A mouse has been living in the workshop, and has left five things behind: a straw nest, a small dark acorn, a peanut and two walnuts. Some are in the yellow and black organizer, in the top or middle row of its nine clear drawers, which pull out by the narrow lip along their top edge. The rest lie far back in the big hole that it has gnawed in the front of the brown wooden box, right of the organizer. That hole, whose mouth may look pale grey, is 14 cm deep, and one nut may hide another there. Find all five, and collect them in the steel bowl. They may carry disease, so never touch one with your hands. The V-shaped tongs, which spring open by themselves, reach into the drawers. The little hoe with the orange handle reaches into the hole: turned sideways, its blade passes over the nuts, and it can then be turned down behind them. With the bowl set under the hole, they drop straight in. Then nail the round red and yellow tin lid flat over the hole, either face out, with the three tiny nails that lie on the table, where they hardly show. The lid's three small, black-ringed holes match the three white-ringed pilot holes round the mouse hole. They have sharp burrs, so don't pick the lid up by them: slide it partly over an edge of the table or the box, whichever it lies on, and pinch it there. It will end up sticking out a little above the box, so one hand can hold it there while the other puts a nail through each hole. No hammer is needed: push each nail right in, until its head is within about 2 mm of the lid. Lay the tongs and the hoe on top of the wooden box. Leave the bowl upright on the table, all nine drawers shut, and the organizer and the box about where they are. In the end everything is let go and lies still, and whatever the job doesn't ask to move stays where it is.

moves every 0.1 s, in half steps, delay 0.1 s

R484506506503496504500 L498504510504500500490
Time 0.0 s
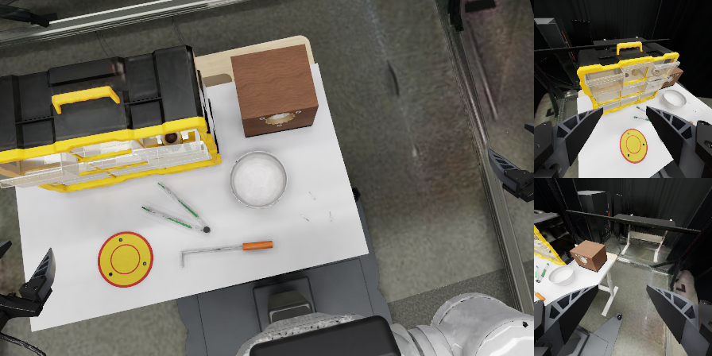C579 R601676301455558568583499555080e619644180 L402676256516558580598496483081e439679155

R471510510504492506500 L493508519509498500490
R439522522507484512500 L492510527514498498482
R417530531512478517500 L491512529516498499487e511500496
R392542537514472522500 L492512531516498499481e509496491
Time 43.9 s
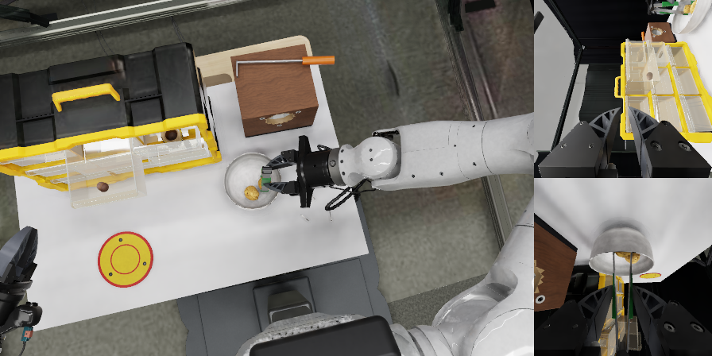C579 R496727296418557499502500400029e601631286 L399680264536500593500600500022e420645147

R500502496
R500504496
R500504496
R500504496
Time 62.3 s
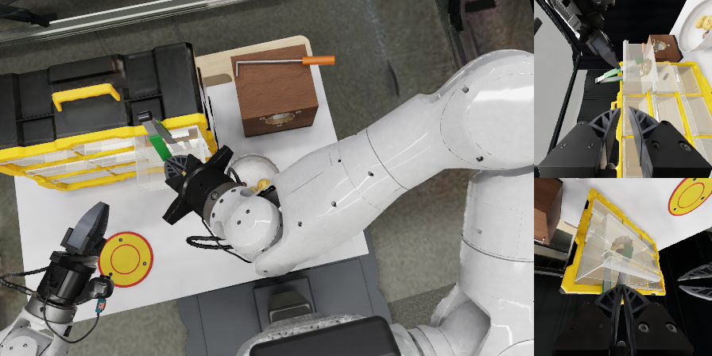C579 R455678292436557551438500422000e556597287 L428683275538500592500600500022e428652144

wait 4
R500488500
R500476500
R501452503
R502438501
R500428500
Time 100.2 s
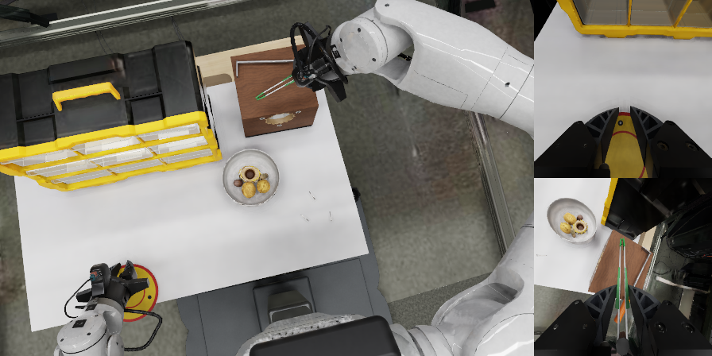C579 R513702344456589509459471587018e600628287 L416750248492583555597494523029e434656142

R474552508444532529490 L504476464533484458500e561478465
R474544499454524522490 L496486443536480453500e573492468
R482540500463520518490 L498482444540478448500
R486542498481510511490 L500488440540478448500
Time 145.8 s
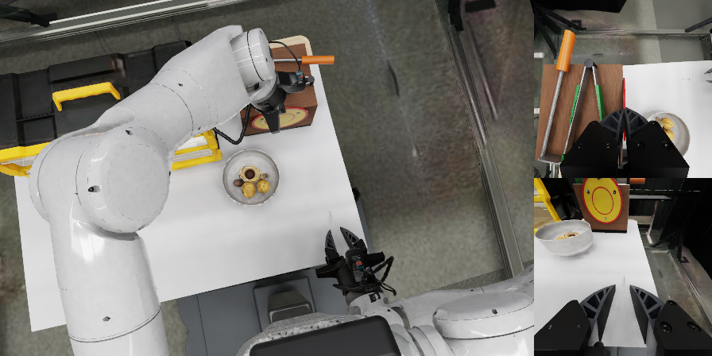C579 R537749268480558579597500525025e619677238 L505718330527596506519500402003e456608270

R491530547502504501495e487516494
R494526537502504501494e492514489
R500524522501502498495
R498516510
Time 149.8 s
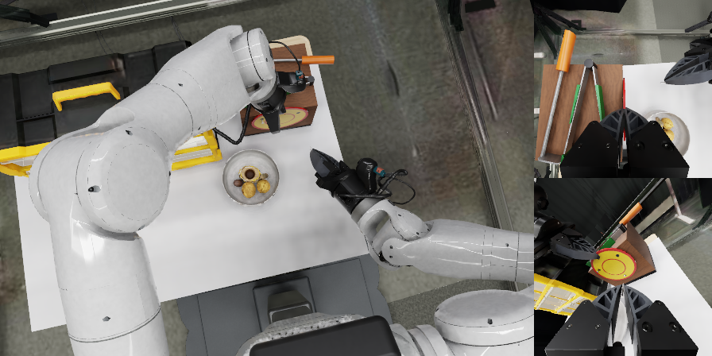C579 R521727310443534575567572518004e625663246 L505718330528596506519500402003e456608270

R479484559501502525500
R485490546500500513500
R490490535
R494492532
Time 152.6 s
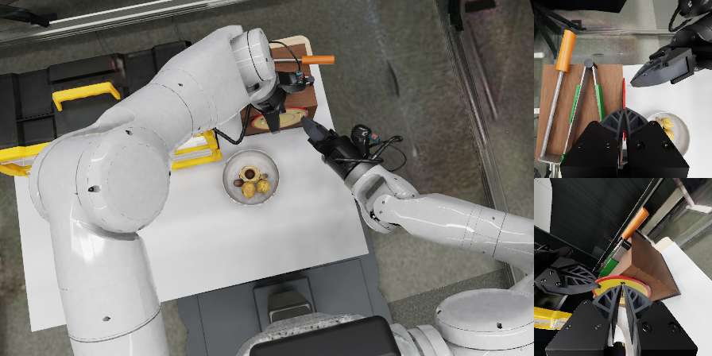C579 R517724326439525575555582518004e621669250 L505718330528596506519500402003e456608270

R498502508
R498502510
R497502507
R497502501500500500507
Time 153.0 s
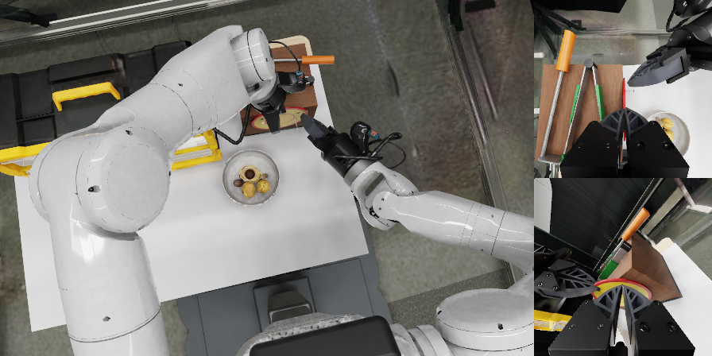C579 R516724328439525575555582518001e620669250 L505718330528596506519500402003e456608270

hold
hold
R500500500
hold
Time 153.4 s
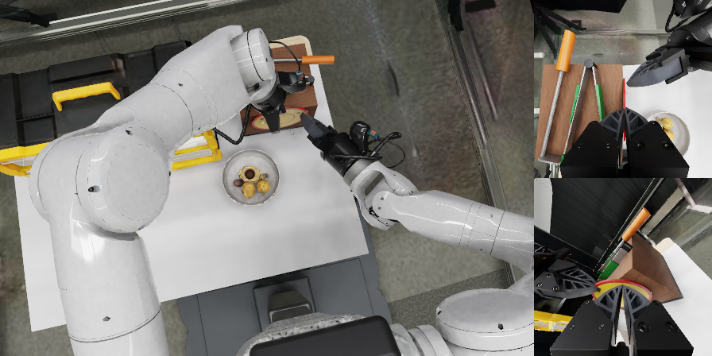C579 R516724328438525575555582518000e620669250 L505718330528596506519500402003e456608270

hold
hold
R501500489500500500490
R504500478
R481502469505510494500
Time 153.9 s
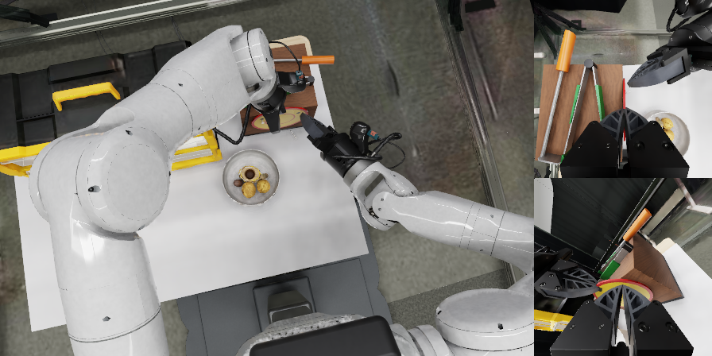C579 R516723327439524575554582518000e619670250 L505718330528596506519500402003e456608270

R460502468512518488500
R428498461514520489500
R423498466516524485500
R425496471514522489500
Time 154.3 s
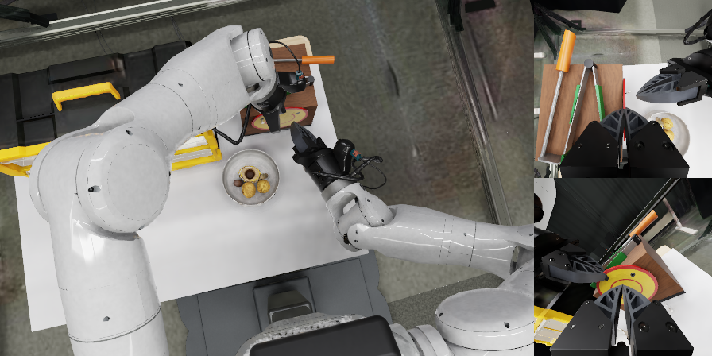C579 R509723322453521586566573518000e612678250 L505718330528596506519500402003e456608270

R437500475511518492500
R455500483507512494500
R467502486504508497500
R484506492e477522478
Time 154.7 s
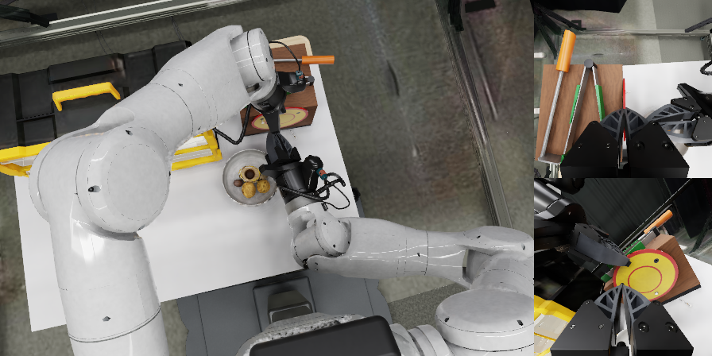C579 R498721319466516593573567515000e598690250 L505718330528596506519500402003e456608270

R493506492e492512480
R501504498
hold
hold
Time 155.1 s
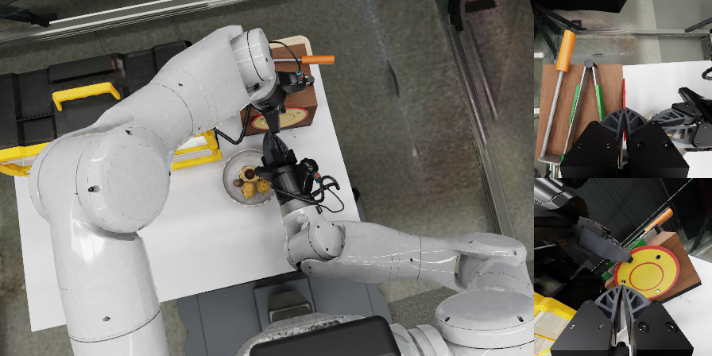C579 R497722318467517593573567514000e596692248 L505718330528596506519500402003e456608270

hold
R495502511
R492502525
R492498531
R493498530
R494500522
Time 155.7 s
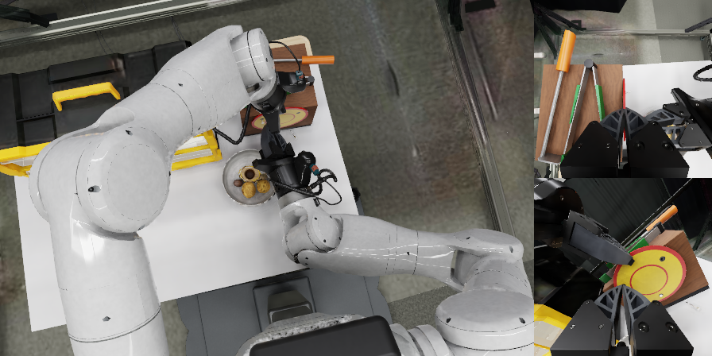C579 R496723323466517593573567514000e594692249 L505718330528596506519500402003e456608270

R496500518e492506494
R496502514e494508490
R498506513
R499506515
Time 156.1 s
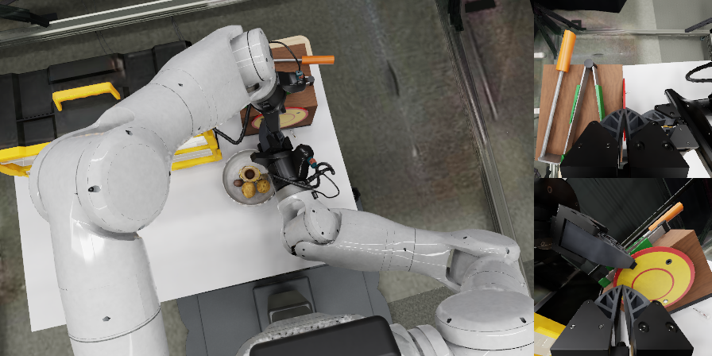C579 R495723326466517593572567514000e593693249 L505718330528596506519500402003e456608270

R499504517
R501502512
R503500508
R504500506
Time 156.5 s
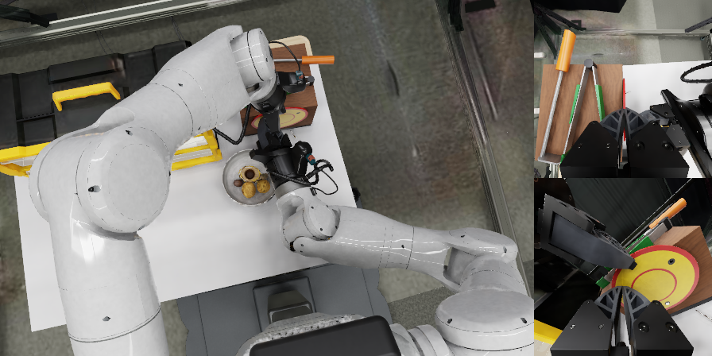C579 R494724327466517592572567515000e593693249 L505718330528596506519500402003e456608270

R504500506
R504500506
R504500506
R504500506
R504500506
R504500506
R505500504
R505500504
R504500506
R504500506
R505500504
R505500504
R507500490
R509500476
R525510465498492486514
R539522463497484474506
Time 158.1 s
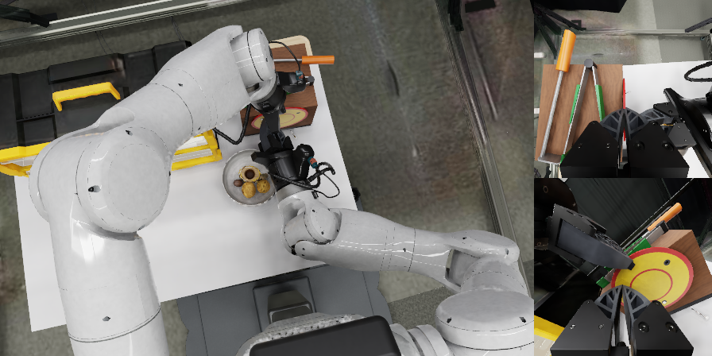C579 R497724323465518592575564516003e597691249 L505718330527596506519500402003e456608270

R561530474498478462505
R567538476495472454500
R567540485496470452507
R559542488496470452507
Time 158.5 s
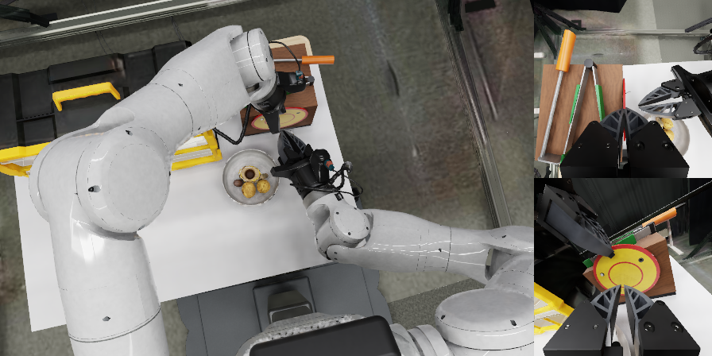C579 R507731319457531585586543528007e608683250 L505718330527596506519500402003e456608270

R552548494496472452510
R543552498496472452507
R533548500497476459508
R527542504498480466506
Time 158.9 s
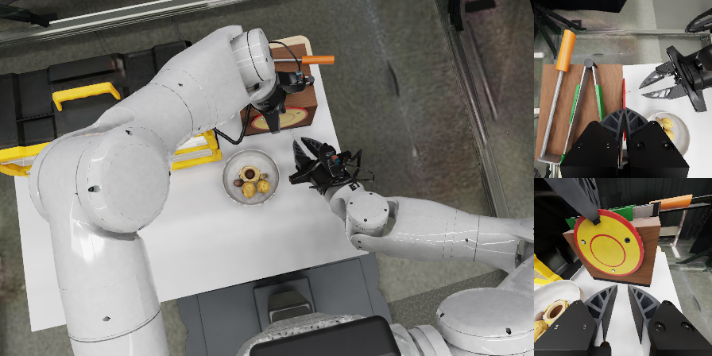C579 R517741318455549574588513545019e615674253 L505718330527596506519500402003e456608270

R519530502498484477505
R513520502499490484500
R507512499500496491500
R502504496
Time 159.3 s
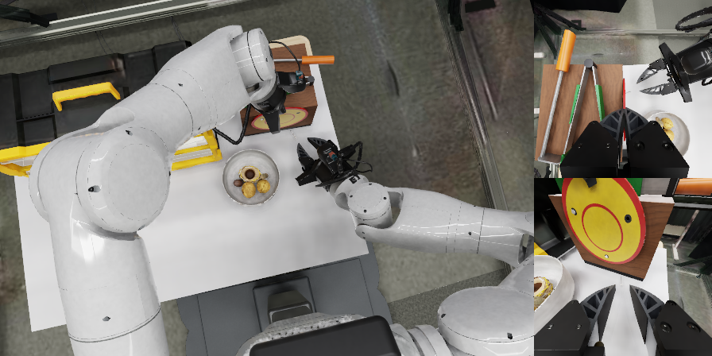C579 R520747319456557569585500553024e616671255 L505718330527596506519500402003e456608270

hold
hold
hold
hold
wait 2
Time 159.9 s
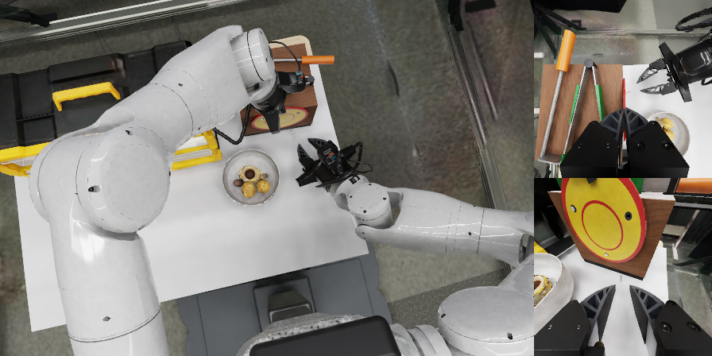C579 R520747319456557569584500554024e615672256 L505718330527596506519500402003e456608270

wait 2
R493508510
R486518520500498500500
R479526530499496502495
R476532537500498500495
R481528531500500500494
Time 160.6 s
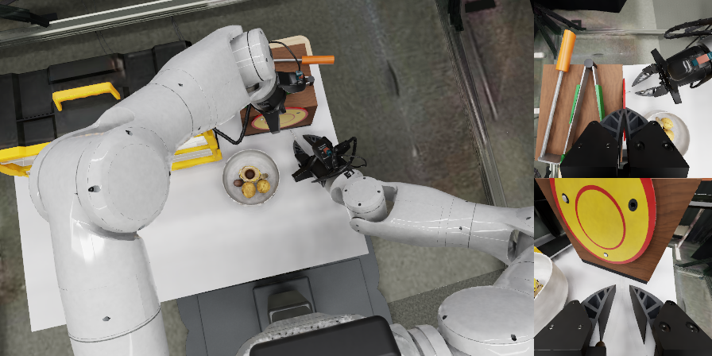C579 R517752324455558569584500555020e612674257 L505718330527596506519500402003e456608270

R486522520499498502495
R494516513
R497510507
R497506501
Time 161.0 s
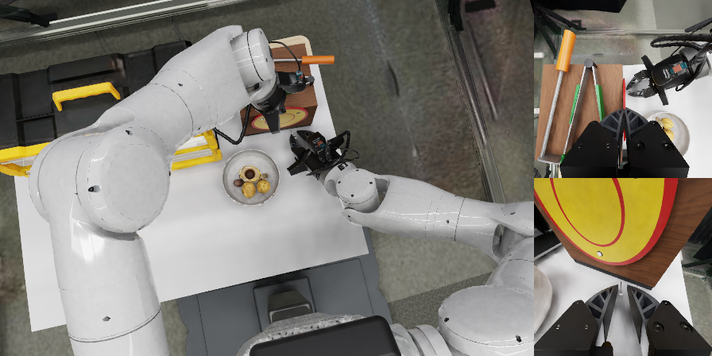C579 R515755327455558568583500555016e609677259 L505718330527596506519500402003e456608270

R498506499
R498506499500500500495
R498504499500500500495
R501504498500500500495
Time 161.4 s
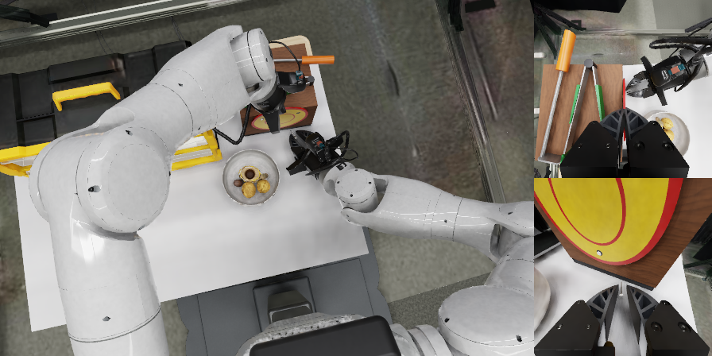C579 R515756327454557568583500556012e608677259 L505718330527596506519500402003e456608270

R501504498500500500495
R501504498500500500495
R501504498498500499495
R499504497
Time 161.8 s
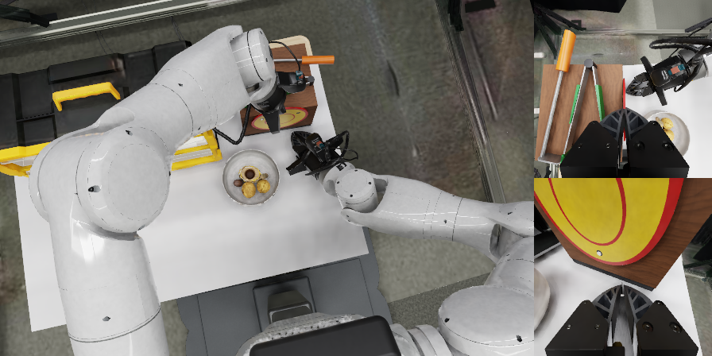C579 R515756327454557568583500556004e608677259 L505718330527596506519500402003e456608270

R499504497
R501504498
R501504498500500500507
R501504498
R501504498
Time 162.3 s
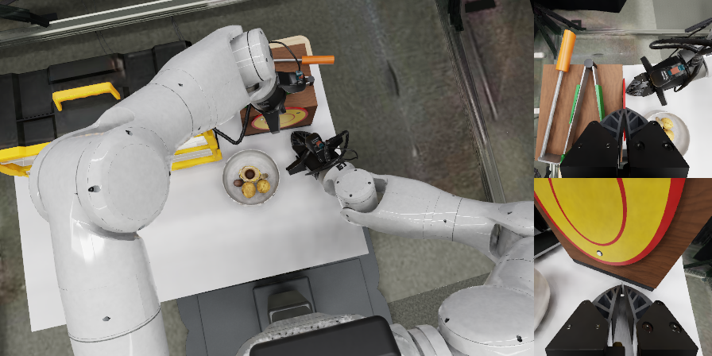C579 R515756327455557568583500556004e608677259 L505718330527596506519500402003e456608270

R502504496
R502504496
R501504498
R501504498
R501502498
R501502498
R501504498
R502492490
R503478484
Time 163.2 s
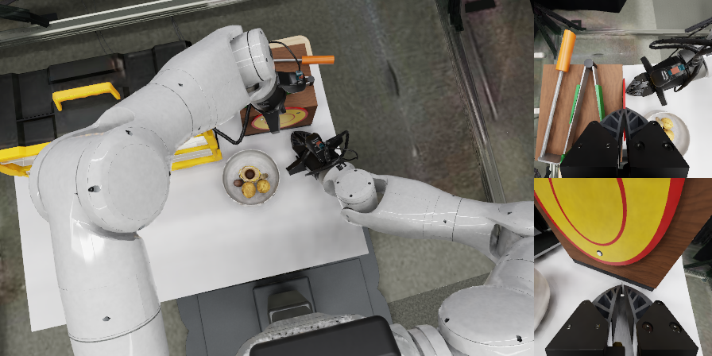C579 R515755327454557568583500556004e608677259 L505718330527596506519500402003e456608270

R505466480497504507500
R507460481495508515500
R508452484489514532500
R509448486484520548500
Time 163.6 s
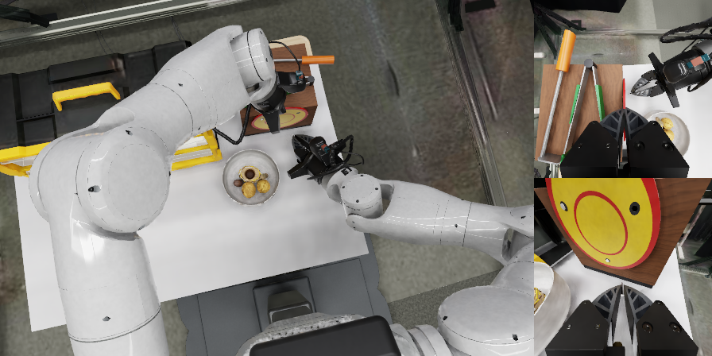C579 R515748323452555568585510552004e612674257 L505718330527596506519500402003e456608270

R510446489481524553500
R510444489480526557500
R507440494482524558500
R507442499483524554500
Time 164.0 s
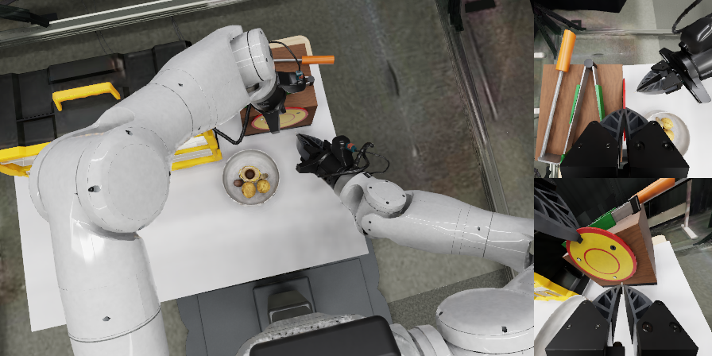C579 R516735320443542571578556530004e619671251 L505718330527596506519500402003e456608270

R505450504485522546500
R503456504487518542500
R503466508492514531500
R504478511494510522500
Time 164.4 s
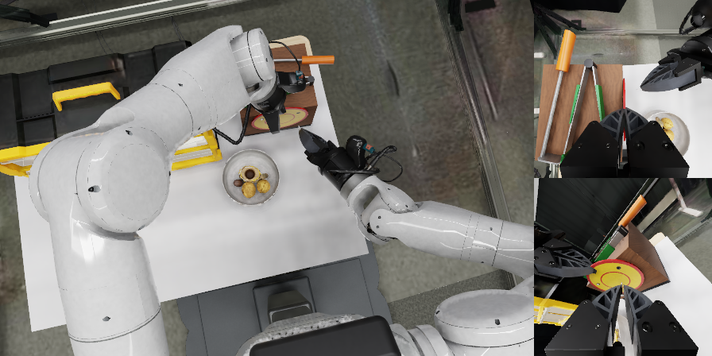C579 R516727320442532575561578515004e621670248 L505718330527596506519500402003e456608270

R499486517497504512500
R496492522
R498494519
R498496508
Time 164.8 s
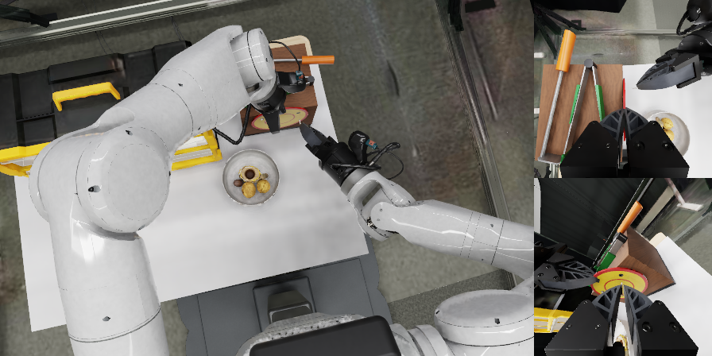C579 R516725324442530576556582511004e621670247 L505718330527596506519500402003e456608270

hold
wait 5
R502498505
R502496510
R500498509
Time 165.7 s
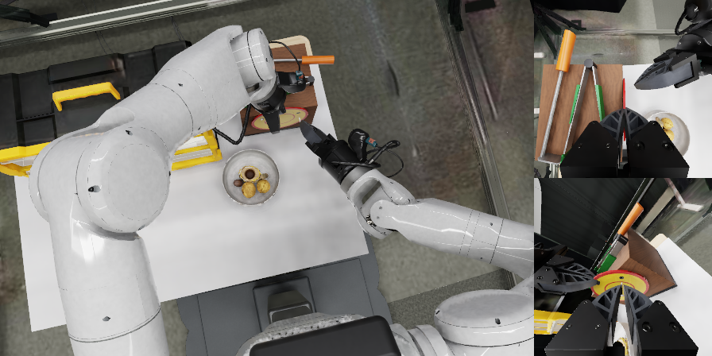C579 R516725324442530576556582511004e620670248 L505718330527596506519500402003e456608270

R500498509
R499500506
R497498505
R496500503
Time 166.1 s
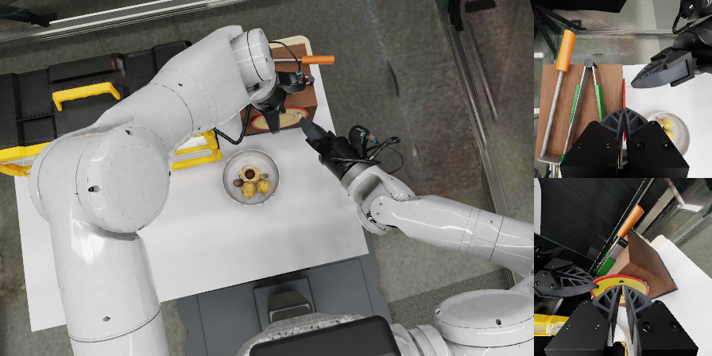C579 R516725326442530576556582511004e620671248 L505718330527596506519500402003e456608270

R498500504
R498500504
hold
R496502503
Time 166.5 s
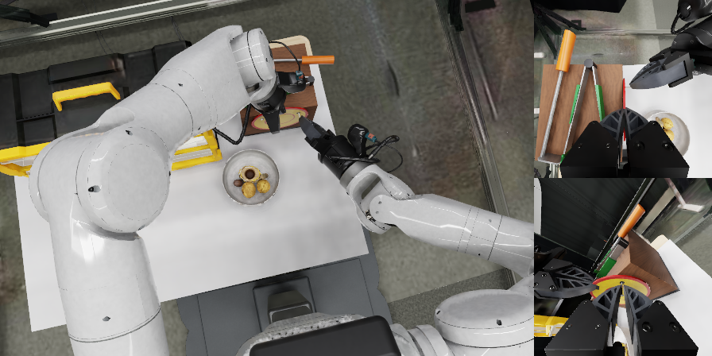C579 R516724326442529576556582511004e620671248 L505718330527596506519500402003e456608270

R498502504
hold
R498500504
hold
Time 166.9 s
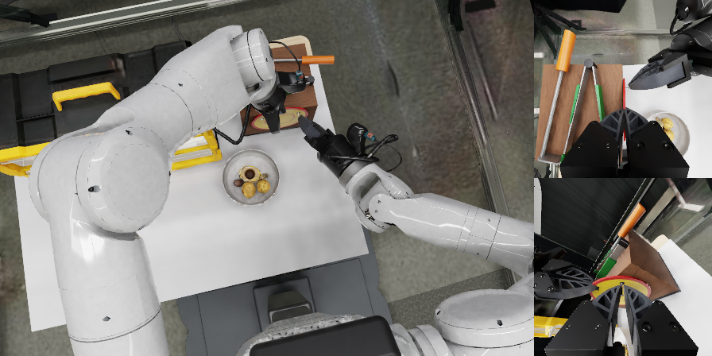C579 R515725327442529576556582511004e619671249 L505718330527596506519500402003e456608270

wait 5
R501500503500500500490
R500500504
R500500509
R499498511
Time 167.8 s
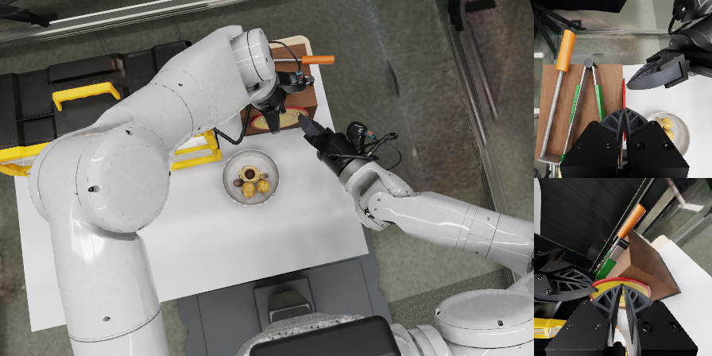C579 R515725328442530576556582511004e619672249 L505718330527596506519500402003e456608270

R501498512
R500498513
R502498510
R502498505
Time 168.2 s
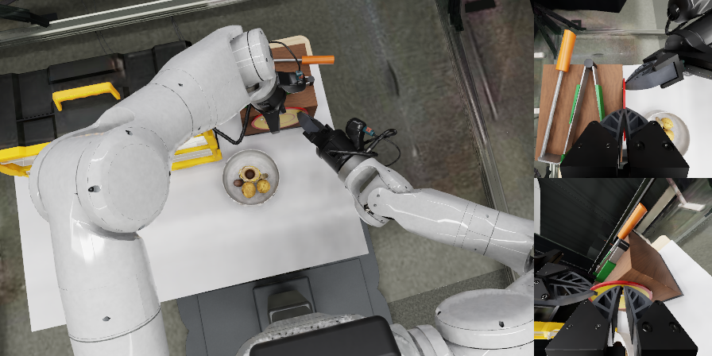C579 R515725330441530575556582511004e618672250 L505718330527596506519500402003e456608270

R503498504
R503498504
R503498504
R503498504
R503498504
R503498504
R503498504
R503498504
R503498504
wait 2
R501500503500502500514
R501500503500502500509
R499502497500500500505
R494504493
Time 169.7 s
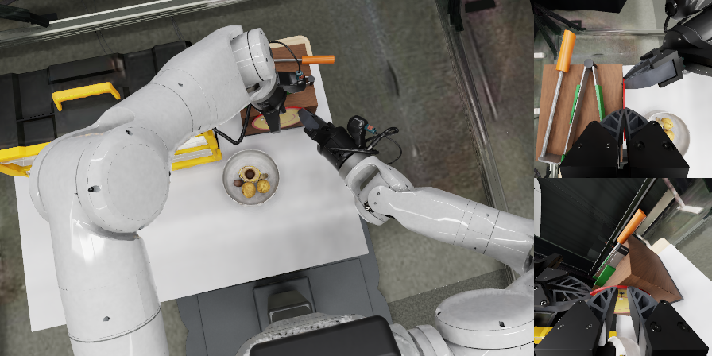C579 R516724331443529577556582511013e618672250 L505718330528596506519500402003e456608270

R494504493
R494504493
R494504493
R494504493
R496504480
R499504469
R500506471505506494500
R500504480515516487500
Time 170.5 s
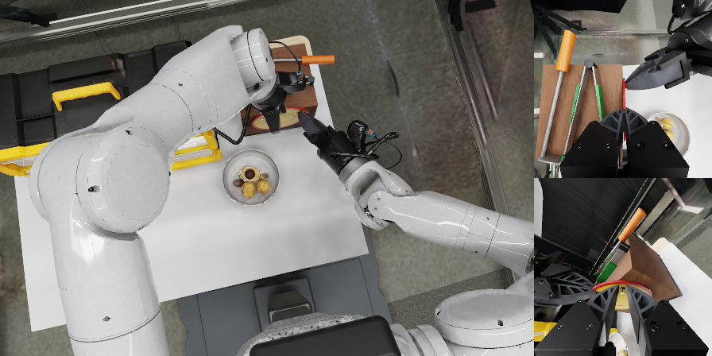C579 R516724329444528578557581512013e618672249 L505718330528596506519500402003e456608270

R492504480517518488493
R491506482519520489493
R493506488513516491492
R491510487505510494500
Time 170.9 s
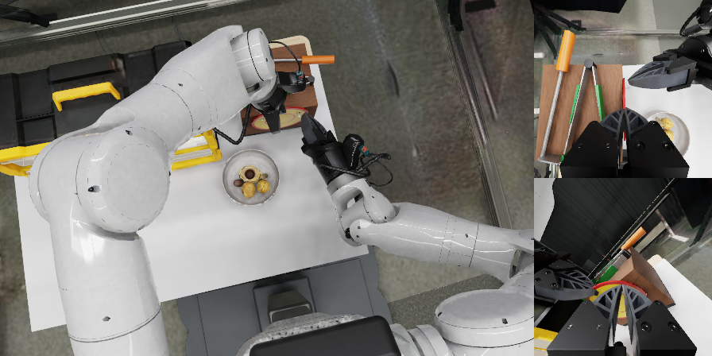C579 R517723327460520590567573514000e614678248 L505718330528596506519500402003e456608270

R496506494
R494508493
R497506501
R496504505
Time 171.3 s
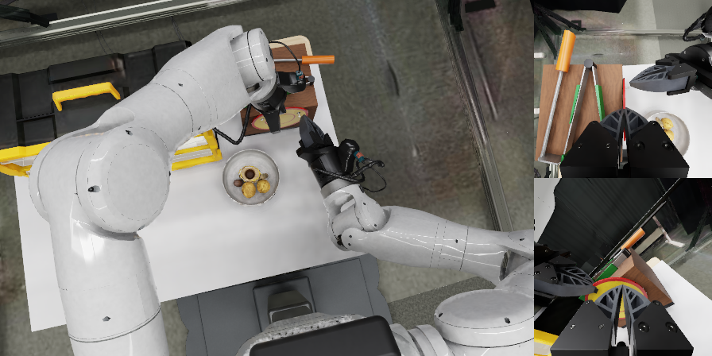C579 R516724327463519591568572513000e612681247 L505718330528596506519500402003e456608270

R493502510e494510488
R494500513e493512488 Le512494499
R497502512 Le513494500
R494502513
